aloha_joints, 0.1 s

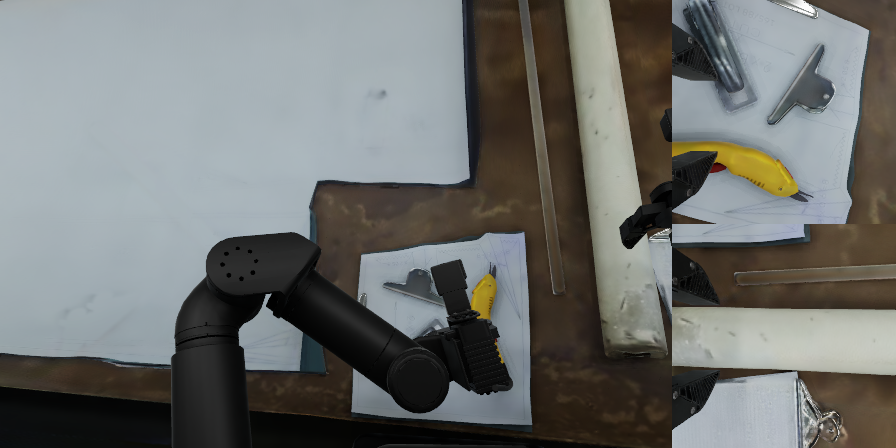R joints -101 -52 103 -67 -167 75 -68, 473 -328 190, -2 0 -100, 2 -100 0, 61. L joints -94 15 -116 -133 156 -50 82, 318 -10 119, 29 9 -95, 31 -95 0, 66. Camera 151 3 990, 39 24 -89, 10 -97 -22
[-1.643, 0.260, -2.018, -2.326, 2.724, -0.877, 1.436, 0.61, -1.763, -0.909, 1.803, -1.174, -2.907, 1.310, -1.182, 0.56]

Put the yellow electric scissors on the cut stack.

[-1.737, 0.523, -2.080, -2.466, 2.716, -0.747, 1.385, 0.61, -1.763, -0.909, 1.803, -1.174, -2.907, 1.310, -1.182, 0.56]
